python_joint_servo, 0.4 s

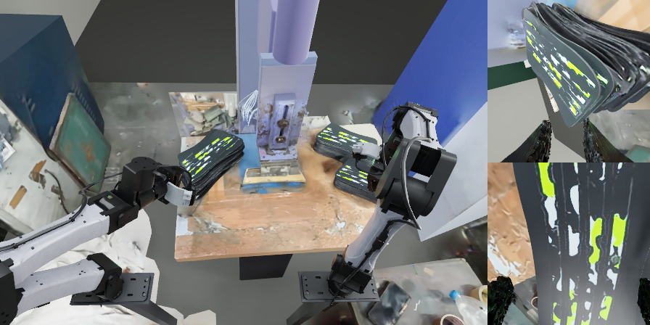R joints -27 109 88 -76 0 -88, 292 -459 93, -10 6 -99, 86 -49 -12, 93. L joints -34 60 29 -1 -5 89, 284 134 139, 74 -41 -53, -45 28 -85, 26. Camera -176 -43 853, 57 -1 -82, -1 -100 0
right.servo_j([-0.478, 1.899, 1.545, -1.333, -0.001, -1.534])
right.gripper.move(0.093)
left.servo_j([-0.594, 1.039, 0.506, -0.018, -0.084, 1.549])
left.gripper.move(0.026)

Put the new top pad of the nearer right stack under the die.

right.gripper.move(0.094)
left.servo_j([-0.682, 0.834, 0.504, -0.283, -0.169, 1.310])
left.gripper.move(0.031)
